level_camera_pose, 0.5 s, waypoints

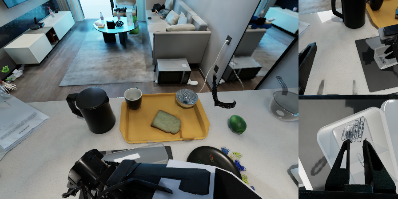R -142 505 76, -38 92 14, 20 -7 98, 16. L -285 288 -23, 7 26 96, 99 8 -9, 101. Camera 573, 0 74 68, 100 0 0
R465626269462592514520493598016 L429572244507526596599508491101

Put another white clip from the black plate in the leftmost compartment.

R491615271471595507499492600016 L429573244507526596599507490101
